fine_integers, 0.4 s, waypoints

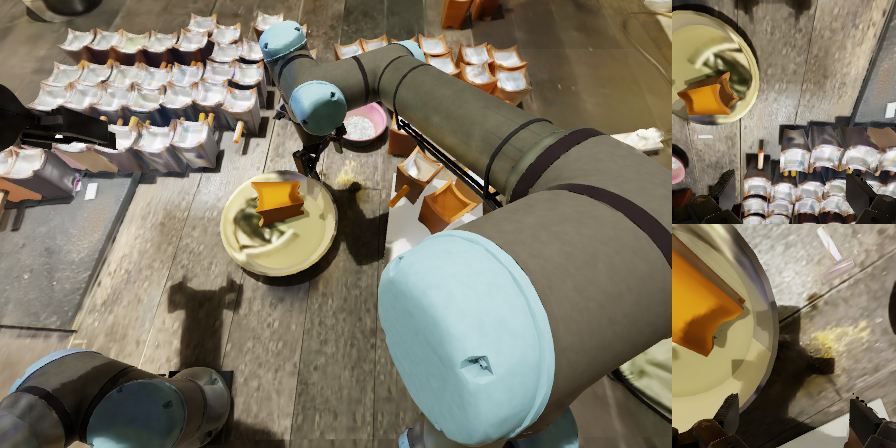R 525 19 154, -6 -22 -97, 78 -62 9, 88. L 371 369 422, 46 0 -89, -2 100 -1, 88. Camera 78 4 770, 42 0 -91, 0 -100 0
52503,1935,15398,26690,12816,-2282,8760,37130,36870,42235,-258,26659,-111,8758

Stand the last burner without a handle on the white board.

50761,7736,13190,21559,18327,-3157,8758,37130,36871,42235,-259,26659,-111,8760
